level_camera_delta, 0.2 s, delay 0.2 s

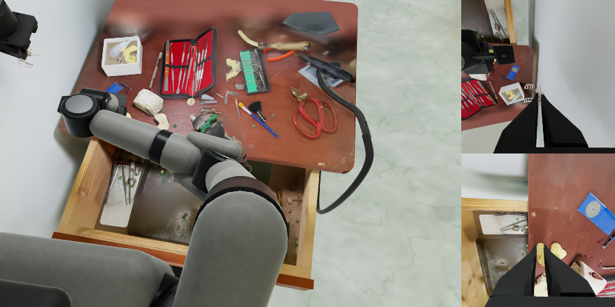R -323 728 400, -18 98 9, 12 -7 99, 12. L -447 511 456, -22 97 12, -97 -23 10, 5. Camera 747, -3 92 40, 100 4 0

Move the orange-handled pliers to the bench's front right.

R500488499500500500514 L500500500500500500495
